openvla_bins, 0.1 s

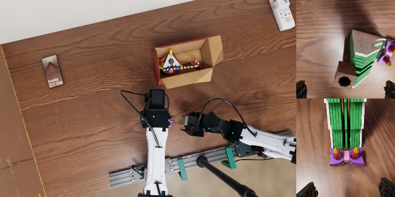R 163 113 961, -76 -1 65, 13 -98 13, 57. L 27 84 889, 0 9 100, 99 -11 1, 69. Camera 1043, 0 -13 -99

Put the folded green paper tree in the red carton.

128 128 128 128 128 128 152 128 130 131 143 130 127 192
